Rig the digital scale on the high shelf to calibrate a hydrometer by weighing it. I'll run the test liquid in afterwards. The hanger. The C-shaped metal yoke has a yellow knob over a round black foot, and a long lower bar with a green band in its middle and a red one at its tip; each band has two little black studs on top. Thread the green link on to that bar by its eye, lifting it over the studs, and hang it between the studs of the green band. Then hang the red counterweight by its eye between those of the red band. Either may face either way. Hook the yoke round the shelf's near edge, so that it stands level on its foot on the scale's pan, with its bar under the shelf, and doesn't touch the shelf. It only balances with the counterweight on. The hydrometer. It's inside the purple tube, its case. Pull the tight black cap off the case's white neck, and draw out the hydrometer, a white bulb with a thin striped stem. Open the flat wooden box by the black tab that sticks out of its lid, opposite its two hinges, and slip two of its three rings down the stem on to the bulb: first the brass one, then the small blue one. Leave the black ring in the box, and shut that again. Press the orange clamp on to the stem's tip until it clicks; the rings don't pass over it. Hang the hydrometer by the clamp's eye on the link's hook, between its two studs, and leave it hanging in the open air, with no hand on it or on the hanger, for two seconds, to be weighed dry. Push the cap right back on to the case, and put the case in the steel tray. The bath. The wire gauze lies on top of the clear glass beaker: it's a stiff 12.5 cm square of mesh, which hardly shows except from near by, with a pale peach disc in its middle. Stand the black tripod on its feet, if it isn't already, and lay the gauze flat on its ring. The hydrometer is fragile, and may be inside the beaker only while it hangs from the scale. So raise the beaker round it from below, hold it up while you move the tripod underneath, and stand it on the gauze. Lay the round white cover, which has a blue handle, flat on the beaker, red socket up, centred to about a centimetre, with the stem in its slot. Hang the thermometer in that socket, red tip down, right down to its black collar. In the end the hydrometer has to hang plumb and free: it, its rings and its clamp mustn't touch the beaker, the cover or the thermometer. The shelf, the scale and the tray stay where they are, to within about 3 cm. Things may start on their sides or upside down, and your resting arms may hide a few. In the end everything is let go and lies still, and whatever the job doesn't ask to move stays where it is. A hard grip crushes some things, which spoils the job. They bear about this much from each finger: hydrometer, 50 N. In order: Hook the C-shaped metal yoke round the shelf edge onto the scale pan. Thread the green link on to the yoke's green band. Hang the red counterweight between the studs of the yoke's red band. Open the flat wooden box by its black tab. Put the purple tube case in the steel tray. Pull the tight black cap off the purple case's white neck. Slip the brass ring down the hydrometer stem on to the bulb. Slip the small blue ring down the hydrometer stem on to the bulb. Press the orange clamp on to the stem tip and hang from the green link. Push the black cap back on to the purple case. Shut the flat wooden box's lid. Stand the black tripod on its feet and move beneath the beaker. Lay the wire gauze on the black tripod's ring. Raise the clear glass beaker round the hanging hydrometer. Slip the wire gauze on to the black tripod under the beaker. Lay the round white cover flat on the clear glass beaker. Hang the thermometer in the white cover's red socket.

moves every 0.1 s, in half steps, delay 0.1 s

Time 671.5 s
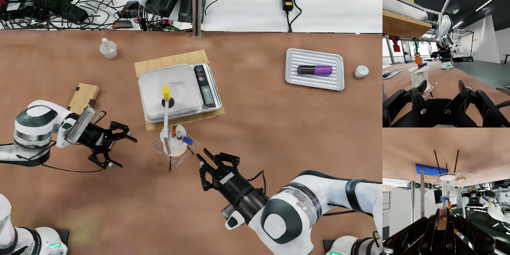C566 R510688314438521575423498437022e627587244 L458700316591508459459500409088e313630289

L486508483502506506500
L486508483502506506500
L486508483502506506500
L486508483502506506500
L486508483502506506500
L486506486502504506500
L488506489
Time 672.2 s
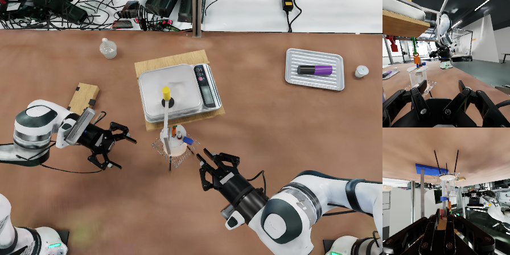C566 R510688314438521575423498437022e627587244 L457701315590509458458501409088e313629288

L492502494
L496500495
hold
L502496499
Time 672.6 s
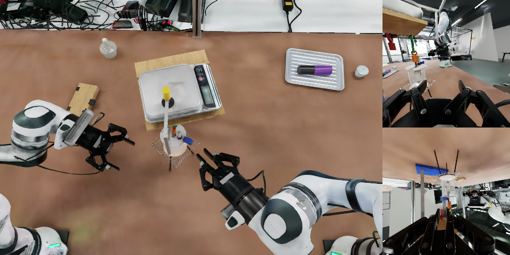C566 R510688314438521575423498437022e627587244 L455702314590511458457500410088e314627287

L502496499
L500496500
hold
hold
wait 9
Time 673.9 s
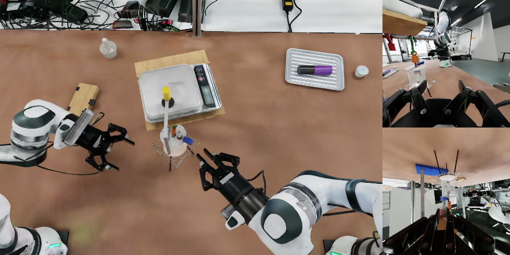C566 R510688314438521575423498437022e627587244 L455701314590511457457500410088e314627287

hold
hold
hold
hold
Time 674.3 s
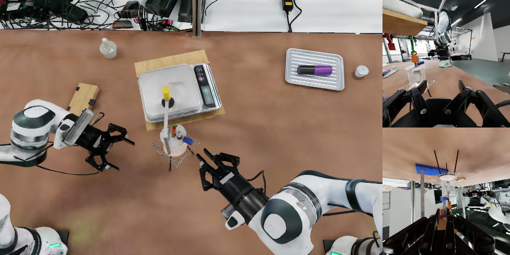C566 R510688314438521575423498437022e627587244 L455701314590511457457500410088e314627287

hold
hold
hold
hold
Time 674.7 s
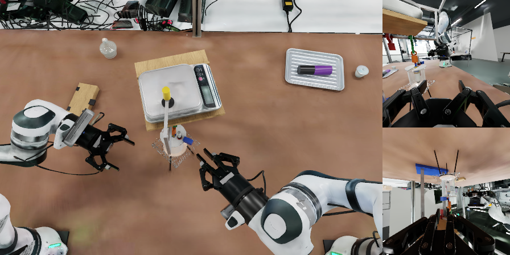C566 R510688314438521575423498437022e627587244 L455701314590511457457500410088e314627287

done
